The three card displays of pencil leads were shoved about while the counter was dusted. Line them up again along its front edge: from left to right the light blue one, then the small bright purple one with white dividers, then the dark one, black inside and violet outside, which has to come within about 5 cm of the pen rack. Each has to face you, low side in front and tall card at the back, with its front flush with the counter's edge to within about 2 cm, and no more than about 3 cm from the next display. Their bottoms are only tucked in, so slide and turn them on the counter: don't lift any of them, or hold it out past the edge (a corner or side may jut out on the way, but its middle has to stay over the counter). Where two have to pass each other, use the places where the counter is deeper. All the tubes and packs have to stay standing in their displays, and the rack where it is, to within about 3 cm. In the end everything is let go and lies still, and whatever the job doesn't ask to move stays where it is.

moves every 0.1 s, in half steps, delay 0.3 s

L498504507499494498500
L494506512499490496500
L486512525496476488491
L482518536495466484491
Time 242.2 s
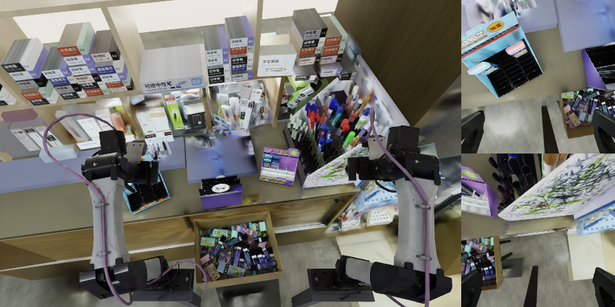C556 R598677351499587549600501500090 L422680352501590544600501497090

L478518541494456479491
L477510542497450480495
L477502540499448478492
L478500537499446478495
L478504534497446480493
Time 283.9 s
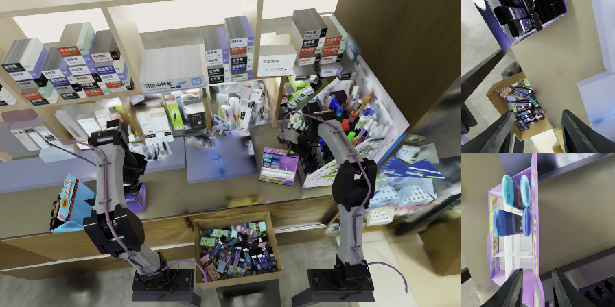C556 R553719398459591510522499598022 L414694354499600506525494597039

R503510498499500498495
R502506499499500498495
R500502500500500500495
R500498500500500500495
R498498501500500500495
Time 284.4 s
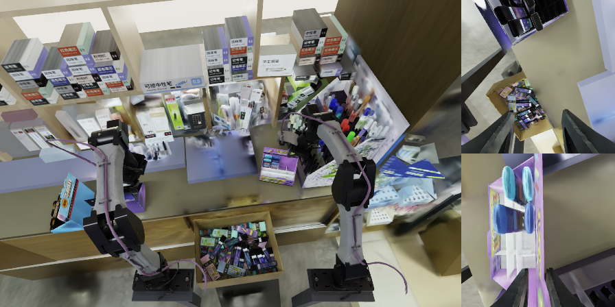C556 R554722397461592508522501598013 L414694354499600506525494597039

R498498501500500500495
hold
hold
hold
hold
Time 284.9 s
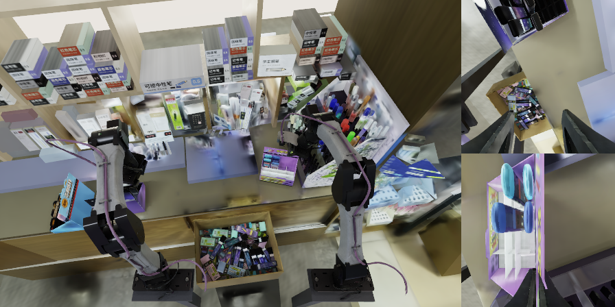C556 R554722397461592508522500598002 L414695354499600506525494597039

R498496501501500502508
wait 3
R500496500
R498494501498500501500
R499494498
R498494497501500502500
R496496485
R494496472
R490496450
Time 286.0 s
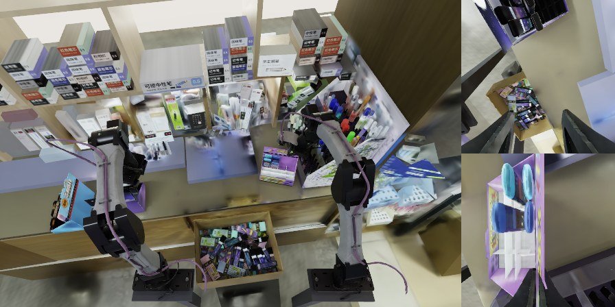C556 R554722397461592508522501598002 L414695354499600506525494597039

R488496434501502502500
R479500416
R473500410493502500500
R464498422494502499500
R457498432496504498500
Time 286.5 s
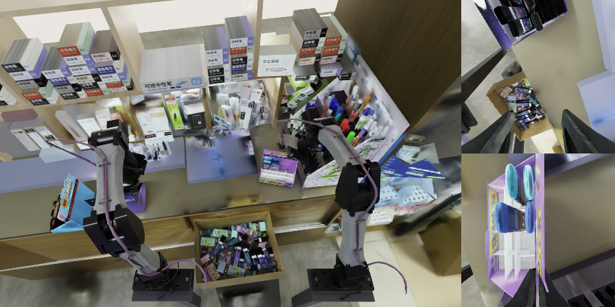C556 R553722392460591511521497598002 L414695354499600506525494597039

R446498445496506498500
R437498452497506500500
R430498463497508500500
R425498466497508500500
R424496475497508500500
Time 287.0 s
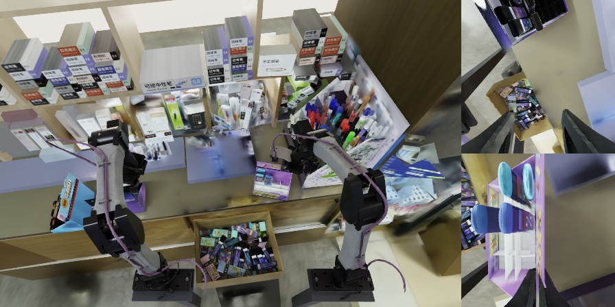C556 R544723379461591508520500598002 L414695354499600506525494597039

R423494480497508500500
R424494492498510501500
R423494500501512502500
R421494504501512502500
R419494506501510502500
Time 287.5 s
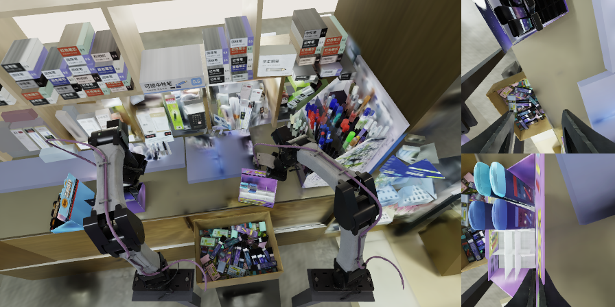C556 R528723372462592506519502598002 L414695354499600506525494597039

R418494507501510502500
R419492506501510502500
R421492504501512502500
R424492505501512502500
R448492507501510502500
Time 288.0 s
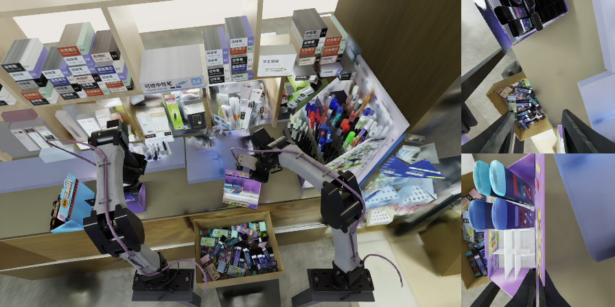C556 R511723371462592506521502598002 L414695354499600506525494597039

R456492511501510502500
R462492513501510502500
R461492514503510500500
R468492511504508502500
R473492510506506501500
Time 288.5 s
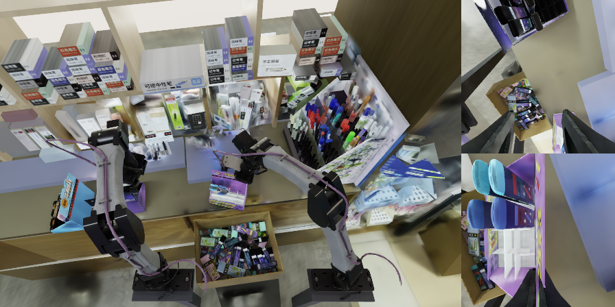C556 R499723370463593506523503597002 L414695354499600506525494597039

R476492511507506502500
R475490514507504502500
R474490512507504502500
R475490514508504504500
R478490511508504504500
